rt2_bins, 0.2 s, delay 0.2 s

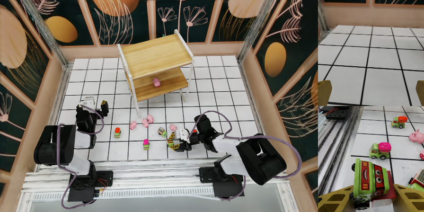R 143 -78 71, -2 92 -38, 100 5 6, 35. L 361 312 106, 97 5 -23, 6 -100 2, 91. Camera -178 -9 967, 51 -2 -86, -3 -100 0

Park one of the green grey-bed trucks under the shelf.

0 146 123 133 129 128 110 177 122 116 126 129 140 128 60
